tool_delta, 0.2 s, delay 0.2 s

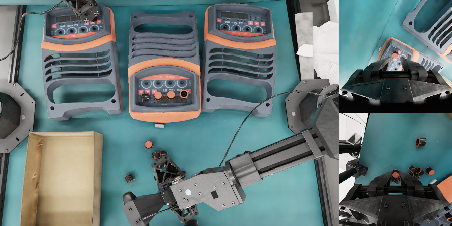R 11 646 -67, -10 99 -5, -48 0 88, 20. L -216 560 397, 8 100 5, 56 -1 -83, 30. Camera 675, 1 98 20, 100 -1 0

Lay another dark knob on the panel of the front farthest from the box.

R493520414497504518485 L484546459502502483501
